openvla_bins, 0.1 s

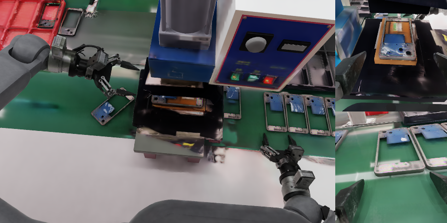R 401 87 915, 7 -68 73, 100 7 -3, 87. L -96 -91 763, 92 22 31, -8 90 -42, 88. Camera 878, 0 -42 -91

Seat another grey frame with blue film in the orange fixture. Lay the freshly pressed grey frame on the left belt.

129 125 131 128 128 128 255 133 134 138 128 129 130 254
